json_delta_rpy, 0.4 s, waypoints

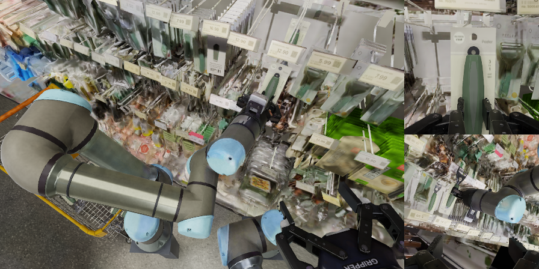R -41 -135 1504, 93 18 -33, -26 94 -23, 88. L 326 -161 1335, 85 -48 -22, -50 -87 0, 26. Camera -153 29 1822, 56 1 -83, 4 -100 1

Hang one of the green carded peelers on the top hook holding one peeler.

{"right": {"position": {"x": 0.1, "y": 0.0, "z": 0.1}}, "left": {"position": {"x": 13.9, "y": -5.4, "z": 22.8}, "rotation": {"roll": 0.1, "pitch": -0.1, "yaw": -0.6}, "grip": 0.00}}
